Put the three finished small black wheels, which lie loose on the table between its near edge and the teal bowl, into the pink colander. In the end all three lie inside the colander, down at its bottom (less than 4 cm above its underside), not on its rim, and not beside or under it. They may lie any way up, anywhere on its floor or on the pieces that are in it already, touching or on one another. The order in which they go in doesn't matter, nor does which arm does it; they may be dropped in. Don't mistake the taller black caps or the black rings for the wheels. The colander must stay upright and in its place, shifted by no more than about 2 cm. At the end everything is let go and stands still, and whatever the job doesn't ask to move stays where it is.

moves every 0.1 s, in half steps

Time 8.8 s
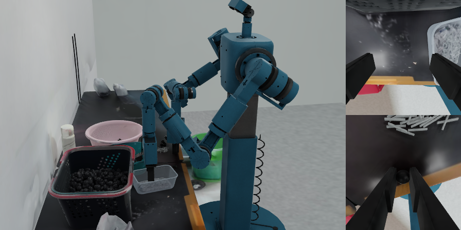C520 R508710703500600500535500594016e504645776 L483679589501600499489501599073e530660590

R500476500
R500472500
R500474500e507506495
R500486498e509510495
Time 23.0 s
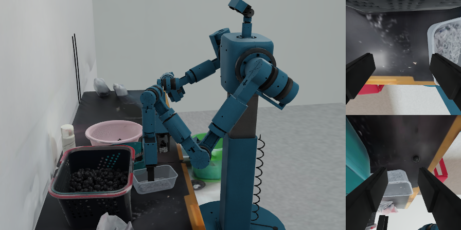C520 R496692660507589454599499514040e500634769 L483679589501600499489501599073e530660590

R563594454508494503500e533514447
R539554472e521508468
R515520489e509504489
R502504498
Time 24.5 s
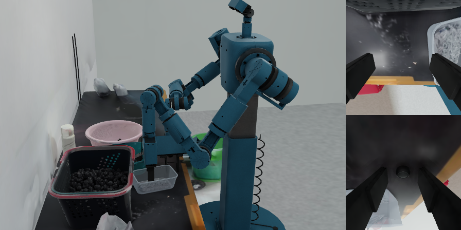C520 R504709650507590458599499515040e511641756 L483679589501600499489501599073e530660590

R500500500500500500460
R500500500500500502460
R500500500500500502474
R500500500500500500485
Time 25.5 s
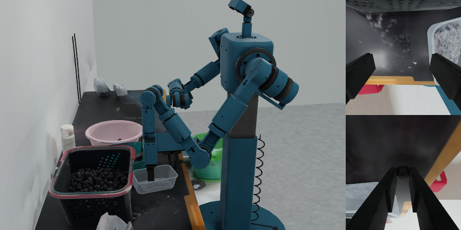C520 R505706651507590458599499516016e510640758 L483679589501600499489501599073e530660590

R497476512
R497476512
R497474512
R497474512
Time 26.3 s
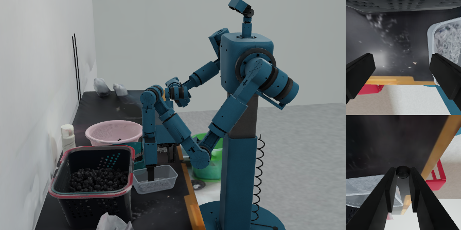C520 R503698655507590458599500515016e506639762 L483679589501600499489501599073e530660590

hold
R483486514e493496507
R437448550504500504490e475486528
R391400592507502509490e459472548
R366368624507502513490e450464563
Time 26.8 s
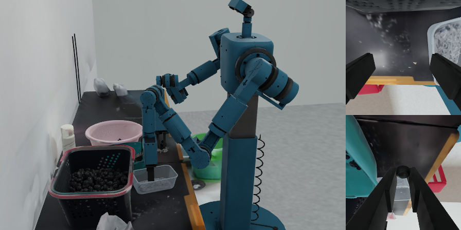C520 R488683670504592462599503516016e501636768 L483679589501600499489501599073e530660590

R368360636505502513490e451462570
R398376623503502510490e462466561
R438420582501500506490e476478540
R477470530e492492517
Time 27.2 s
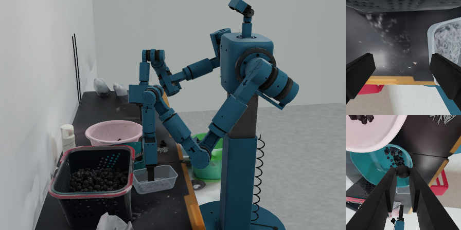C520 R469662692497593464598509516016e494629779 L483679589501600499489501599073e530660590

R496494504
hold
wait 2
R490508499500504500490e502504502
R460528498500510502490e502506500
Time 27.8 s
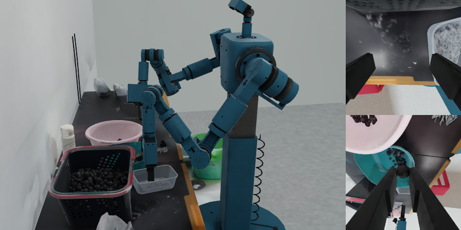C520 R466663692496593464599510514016e494629779 L483679589501600499489501599073e530660590

R424554501502516502490e504508496
R397578510504520504490e507510493
R379596527507524507490e507510493
R375604548511524509490e507510493
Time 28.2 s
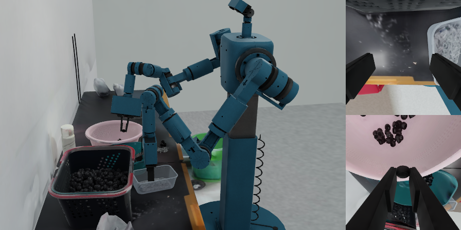C520 R442680696485594469599515498016e495631778 L483679589501600499489501599073e530660590

R379600567513522513490e509512493
R396590576513518511490e509512495
R425570567511514509490e507508495
R458540542509508507490e504504496
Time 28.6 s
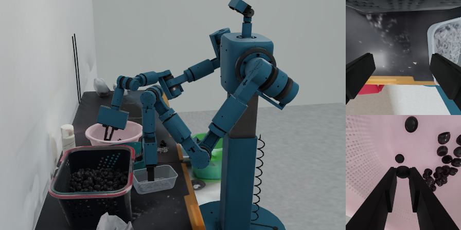C520 R422697710474594479596524487016e496633777 L483679589501600499489501599073e530660590

R486514517e500500498
hold
hold
hold
hold
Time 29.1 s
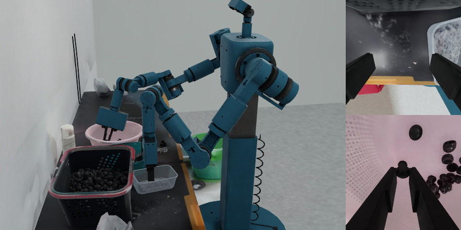C520 R421698712474594481596524487016e497633777 L483679589501600499489501599073e530660590

R500498500500500500525
R500496500500500500525
R500496500500500500517
hold
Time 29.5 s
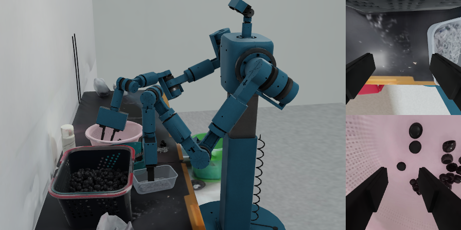C520 R421698712474594481596524487040e497633777 L483679589501600499489501599073e530660590

hold
hold
hold
R508490499500498498500e498498504
R532462499501494494500e495496510
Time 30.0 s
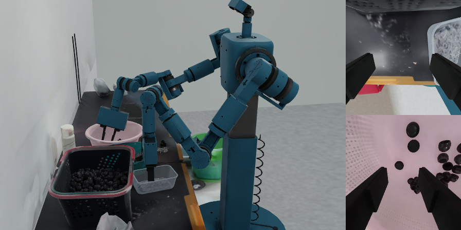C520 R424696711476595481597523490040e496633777 L483679589501600499489501599073e530660590

R554430505503490490500e491492515
R563410512505486488500e488486517
R560404524507486493500e488486517
R549416531507488495500e491490515
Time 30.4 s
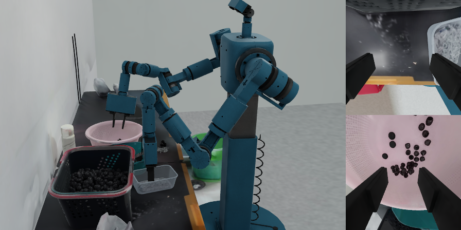C520 R438678714485597483599516501040e494631780 L483679589501600499489501599073e530660590

R530446519502492498500e493492509
R509480507e497498506
R500496502
hold
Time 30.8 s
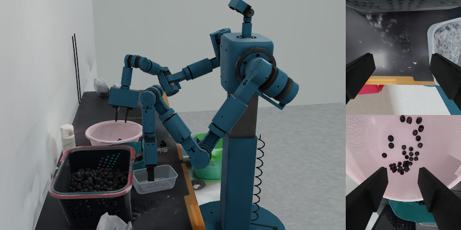C520 R440673716485598484599516503040e494630781 L483679589501600499489501599073e530660590

hold
hold
hold
hold
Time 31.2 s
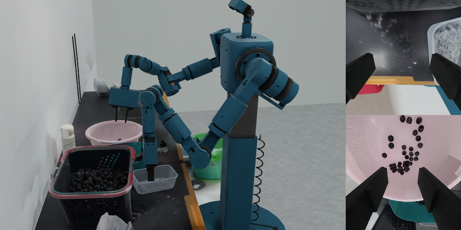C520 R440673716485598484599516503040e494630781 L483679589501600499489501599073e530660590

hold
hold
hold
hold
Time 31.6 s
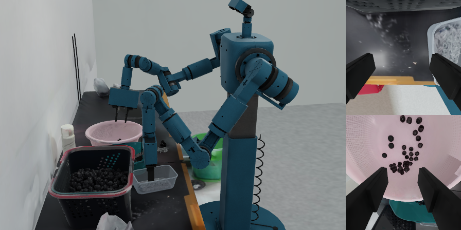C520 R440673716485598484599516503040e494630781 L483679589501600499489501599073e530660590

hold
hold
hold
hold
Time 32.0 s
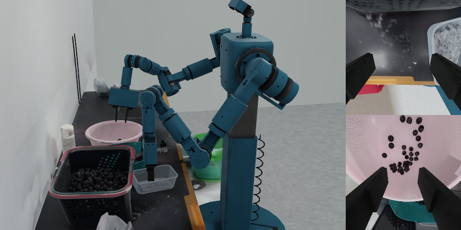C520 R440673716485598484599516503040e494630781 L483679589501600499489501599073e530660590

done
